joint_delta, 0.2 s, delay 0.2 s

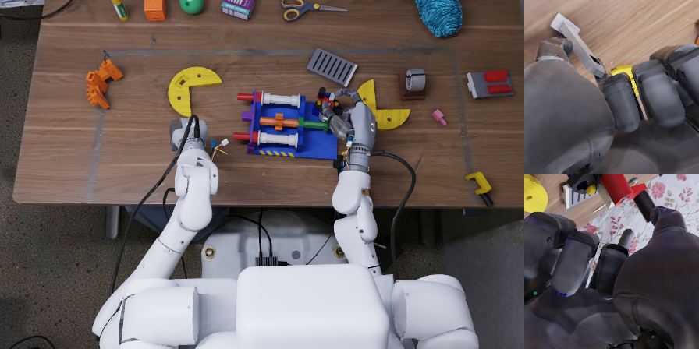R joints -81 -1 -13 -121 -40 -17 -12, 527 -136 148, 68 54 -49, -62 79 1, 29, tips -57 -149 229, -55 -185 229, -25 -142 130, -7 -151 124, 12 -154 121. L joints 67 28 23 -134 101 27 -68, 428 217 77, -7 25 -97, 93 36 2, 28, tips -53 146 226, -53 183 227, -20 146 129, -1 148 123, 18 153 118. Camera -14 54 1279, 29 -1 -96, -2 -100 0

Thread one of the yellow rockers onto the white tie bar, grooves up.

R500500500500500500500502t500500500i500501500 L455498498449516477404503t500500500i500500500
